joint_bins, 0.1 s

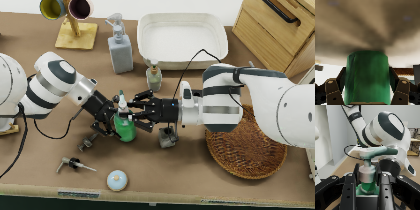R joints 11 9 19 -138 113 107 -150, 386 93 168, -5 100 0, 100 5 2, 31. L joints -18 12 2 -131 -59 107 -38, 390 97 32, -39 -75 -53, 89 -46 -1, 70. Camera -3 1 851, 52 -1 -86, 4 -100 4

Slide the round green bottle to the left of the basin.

128 129 128 128 128 128 127 0 128 128 128 128 128 128 128 87
